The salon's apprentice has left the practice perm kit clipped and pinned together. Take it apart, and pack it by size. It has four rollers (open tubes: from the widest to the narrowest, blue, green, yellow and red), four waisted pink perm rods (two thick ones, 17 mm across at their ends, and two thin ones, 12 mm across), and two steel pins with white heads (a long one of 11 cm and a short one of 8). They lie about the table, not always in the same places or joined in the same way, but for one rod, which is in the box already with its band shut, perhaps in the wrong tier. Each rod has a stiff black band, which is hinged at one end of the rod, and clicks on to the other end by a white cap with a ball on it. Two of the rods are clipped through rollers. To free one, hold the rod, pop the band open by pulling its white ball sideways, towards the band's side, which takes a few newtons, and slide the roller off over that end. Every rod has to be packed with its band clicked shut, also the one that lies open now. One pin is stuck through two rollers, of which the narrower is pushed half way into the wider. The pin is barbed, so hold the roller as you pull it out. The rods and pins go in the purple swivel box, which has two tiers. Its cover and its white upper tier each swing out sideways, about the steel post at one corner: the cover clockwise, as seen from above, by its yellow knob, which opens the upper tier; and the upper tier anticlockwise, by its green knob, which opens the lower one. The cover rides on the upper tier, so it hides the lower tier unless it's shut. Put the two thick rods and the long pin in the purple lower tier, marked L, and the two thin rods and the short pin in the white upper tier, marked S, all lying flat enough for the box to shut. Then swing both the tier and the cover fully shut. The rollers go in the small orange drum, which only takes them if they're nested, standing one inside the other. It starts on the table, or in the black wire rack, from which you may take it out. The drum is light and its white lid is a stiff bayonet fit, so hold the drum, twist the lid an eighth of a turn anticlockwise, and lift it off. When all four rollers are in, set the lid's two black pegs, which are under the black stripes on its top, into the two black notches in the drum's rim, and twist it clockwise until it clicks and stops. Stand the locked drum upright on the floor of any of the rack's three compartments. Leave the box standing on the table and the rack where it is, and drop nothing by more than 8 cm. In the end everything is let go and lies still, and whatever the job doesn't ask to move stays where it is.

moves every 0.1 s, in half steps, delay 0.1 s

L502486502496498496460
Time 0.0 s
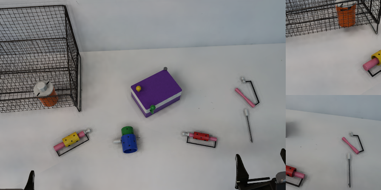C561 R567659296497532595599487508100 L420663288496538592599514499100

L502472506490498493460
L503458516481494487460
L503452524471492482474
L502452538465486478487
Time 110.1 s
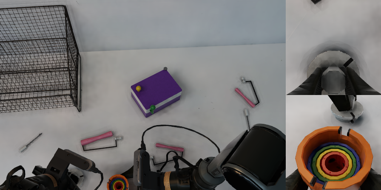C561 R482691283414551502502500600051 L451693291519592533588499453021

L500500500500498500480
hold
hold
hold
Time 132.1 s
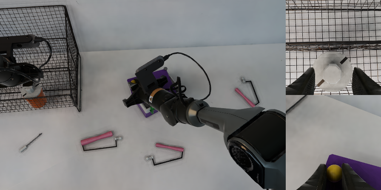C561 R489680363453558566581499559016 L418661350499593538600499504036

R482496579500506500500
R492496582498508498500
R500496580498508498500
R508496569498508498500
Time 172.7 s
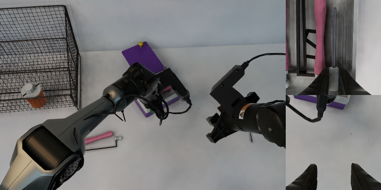C561 R542652319480588543573484566034 L506687348515595527551516415008

hold
hold
hold
L500502500500500502514
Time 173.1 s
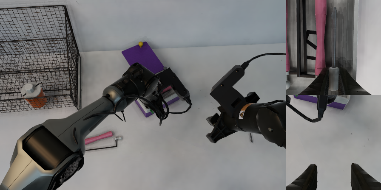C561 R542652319480588543573484566034 L506687348515595527551516415008

L500502500500500502506
hold
hold
hold
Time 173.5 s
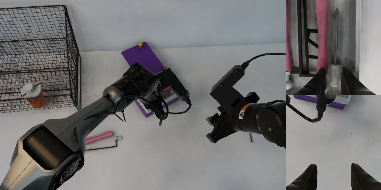C561 R542652319480588543573484566034 L506687348514595527550517415014

hold
hold
L498478498
L498458498
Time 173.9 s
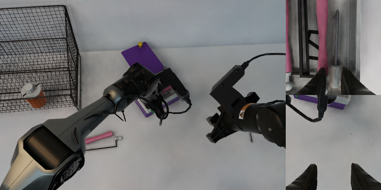C561 R542652319480588543573484566034 L506687348514595527550517415014

L498444504502500498500
L498434508504498496500
L499444528513492489521
L497458548519486481521
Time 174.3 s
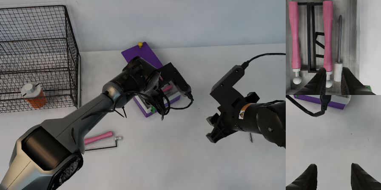C561 R542652319480588543573484566034 L506679349515595528551517416024

L494468582530474470510
L488470608538466458500
L481470621545462448500
L475466629549462443500
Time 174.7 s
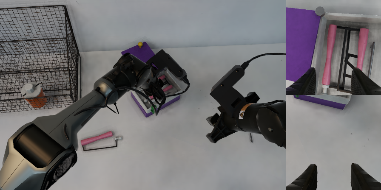C561 R542652319480588543573484566034 L505677362524586544564520426034

L468468620549464441500
L462470610547466438500
L459484586539472442500
L458494570535478448500
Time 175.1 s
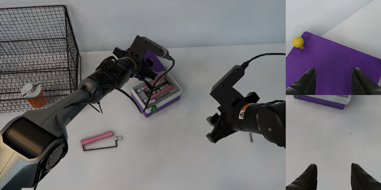C561 R542652319480588543573484566034 L499674383536559572585512448034

L465502546526486459500
L472504531520490467500
L485498515511494479500
L496494506507498488500
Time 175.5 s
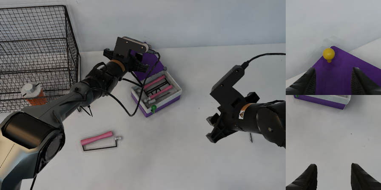C561 R542652319480588543573484566034 L493676389539544581590501456034

L500492502504500494500
L500494500
L500496500
hold
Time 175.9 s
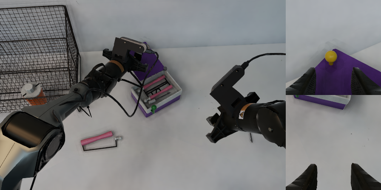C561 R542652319480588543573484566034 L494676389540542581590500456034

hold
hold
hold
hold
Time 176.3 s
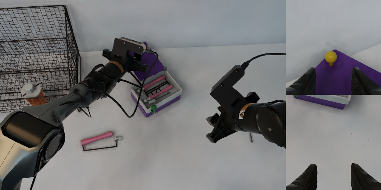C561 R542652319480588543573484566034 L494676389540541582590499456034

hold
L505504512
L511510527
L516516539
L516524545
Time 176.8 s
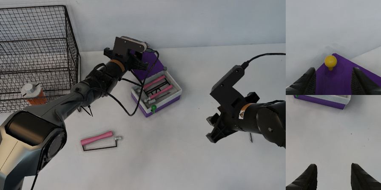C561 R542652319480588543573484566034 L495676393541540582590499456034

L514526543
L512526539
L507518524
L501510512
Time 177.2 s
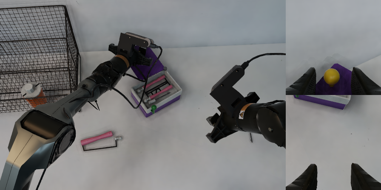C561 R542652319480588543573484566034 L498680399541540582589499455034

L498506504496498502495
L498502504498498500495
L498502502498498500492
L498502502498498502492
